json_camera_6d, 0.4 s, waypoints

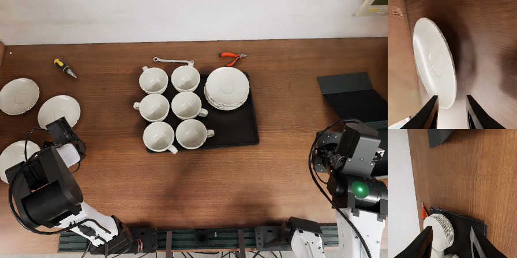R 340 28 709, 18 -35 92, -2 93 36, 37. L -500 99 906, -79 22 57, 61 25 75, 28. Camera 920, -1 -35 -94
{"right": {"position": [0.340, 0.028, 0.709], "rotation": [0.984, 0.079, -0.162, -0.017, 0.934, 0.356], "gripper": 0.037}, "left": {"position": [-0.500, 0.099, 0.906], "rotation": [-0.022, -0.942, 0.336, 0.611, 0.253, 0.750], "gripper": 0.028}}

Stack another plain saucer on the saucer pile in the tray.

{"right": {"position": [0.335, 0.031, 0.707], "rotation": [0.989, 0.047, -0.142, 0.006, 0.934, 0.357], "gripper": 0.036}, "left": {"position": [-0.504, 0.101, 0.907], "rotation": [-0.031, -0.938, 0.346, 0.606, 0.258, 0.753], "gripper": 0.028}}
